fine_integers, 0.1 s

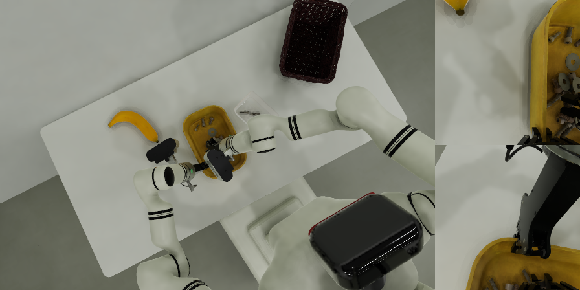R 351 106 47, 18 40 -90, 97 5 22, 13. L 317 158 49, -8 -29 -95, -8 -95 29, 9. Camera 273 122 1007, 9 -5 -99, -53 -85 0
35087,10641,4722,-19769,-21709,-6417,1283,31740,15812,4927,28414,-1290,-914,893

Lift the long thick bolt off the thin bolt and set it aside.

38510,10204,4733,-21213,-19532,-7483,0,31767,15824,4934,28414,-1290,-914,488
